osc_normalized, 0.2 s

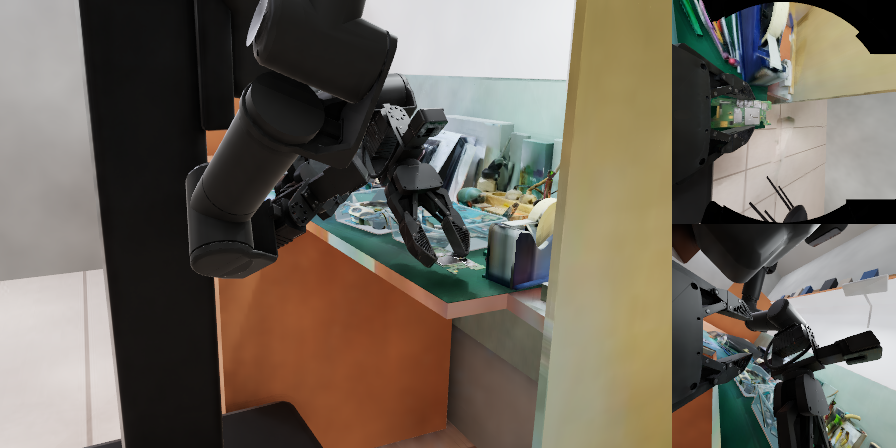R 83 -84 159, 64 74 21, 52 -21 -83, 65. L 183 -280 44, 5 -73 -68, -100 -6 -1, 53. Camera -297 -996 322, 37 89 -26, 92 -39 0

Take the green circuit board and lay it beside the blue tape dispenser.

[0.000, 0.000, 0.000, 0.000, 0.000, 0.000, -0.22, 0.000, 0.001, -0.083, 0.000, 0.000, 0.000, 0.20]
